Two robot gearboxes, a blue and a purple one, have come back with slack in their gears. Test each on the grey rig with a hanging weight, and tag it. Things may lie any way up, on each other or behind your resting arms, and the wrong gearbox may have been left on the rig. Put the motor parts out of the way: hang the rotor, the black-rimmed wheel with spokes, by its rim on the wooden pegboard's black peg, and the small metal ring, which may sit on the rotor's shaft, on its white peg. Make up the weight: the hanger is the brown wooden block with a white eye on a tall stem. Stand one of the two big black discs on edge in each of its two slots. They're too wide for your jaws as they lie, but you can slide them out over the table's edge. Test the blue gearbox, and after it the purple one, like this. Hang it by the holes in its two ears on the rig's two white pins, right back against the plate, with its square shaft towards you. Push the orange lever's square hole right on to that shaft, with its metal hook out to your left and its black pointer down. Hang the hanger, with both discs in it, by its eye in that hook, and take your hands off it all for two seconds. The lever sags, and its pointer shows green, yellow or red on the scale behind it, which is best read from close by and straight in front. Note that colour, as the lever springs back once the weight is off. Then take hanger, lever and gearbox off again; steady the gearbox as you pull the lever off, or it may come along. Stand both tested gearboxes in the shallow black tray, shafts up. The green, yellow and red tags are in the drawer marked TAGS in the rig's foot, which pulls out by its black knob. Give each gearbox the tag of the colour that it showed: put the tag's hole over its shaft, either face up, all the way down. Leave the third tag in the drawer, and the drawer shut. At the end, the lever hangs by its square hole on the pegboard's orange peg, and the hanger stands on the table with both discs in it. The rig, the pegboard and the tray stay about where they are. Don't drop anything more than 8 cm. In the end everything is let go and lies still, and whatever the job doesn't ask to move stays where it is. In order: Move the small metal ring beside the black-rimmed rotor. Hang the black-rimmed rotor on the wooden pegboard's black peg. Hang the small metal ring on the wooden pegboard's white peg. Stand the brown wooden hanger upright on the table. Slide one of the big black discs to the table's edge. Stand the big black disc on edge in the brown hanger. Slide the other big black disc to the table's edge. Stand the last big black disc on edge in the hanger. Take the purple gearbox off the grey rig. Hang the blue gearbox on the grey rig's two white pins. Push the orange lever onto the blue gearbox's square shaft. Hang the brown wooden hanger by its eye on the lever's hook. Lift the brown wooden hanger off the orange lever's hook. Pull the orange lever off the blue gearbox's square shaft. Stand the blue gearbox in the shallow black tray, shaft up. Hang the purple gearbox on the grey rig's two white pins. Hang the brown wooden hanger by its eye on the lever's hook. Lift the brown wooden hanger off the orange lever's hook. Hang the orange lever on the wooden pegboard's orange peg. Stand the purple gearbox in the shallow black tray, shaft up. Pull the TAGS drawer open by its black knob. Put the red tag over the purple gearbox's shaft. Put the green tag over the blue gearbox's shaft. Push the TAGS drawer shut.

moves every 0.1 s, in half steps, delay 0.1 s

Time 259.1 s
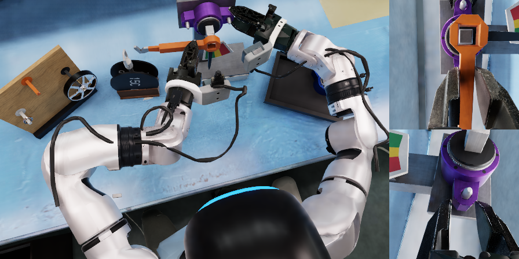C573 R515615352415509552488401499023e569616286 L496614332523508597502600491014e452594272

hold
hold
hold
hold
hold
hold
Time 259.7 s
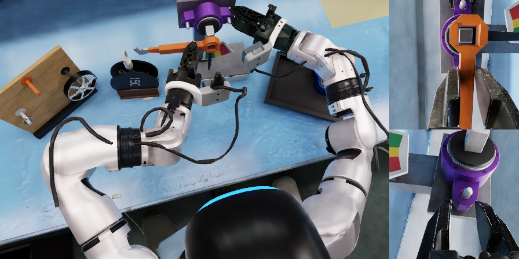C573 R515615352415509552488401499023e569616286 L496614331523508597503600491014e452595272

hold
hold
R499500498500498500519
R499500498500498500519
R511500513500506498512
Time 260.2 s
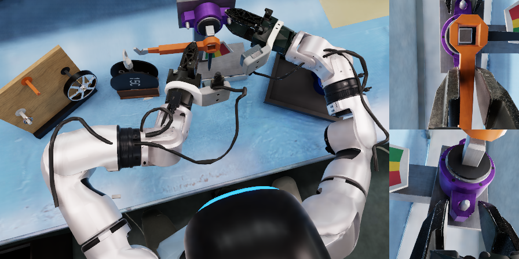C573 R512615349412508547490401498034e569616286 L496614331523509597503600491014e452595272

R523504522499512498500
R517504515499508498500
R510502509
R505502503
R521500491 L471504491507496489490
